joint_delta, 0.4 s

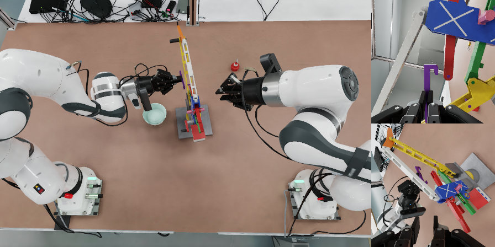R joints 45 -42 17 -153 27 156 78, 235 -86 429, 33 61 -72, -44 -57 -69, 26. L joints -42 6 8 -147 -133 110 -123, 398 65 273, 22 -97 0, -21 -5 -98, 8. Camera -124 9 1060, 38 3 -93, 2 -100 -3

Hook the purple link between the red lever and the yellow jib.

R500500500500500500500501 L492512506512498505495492
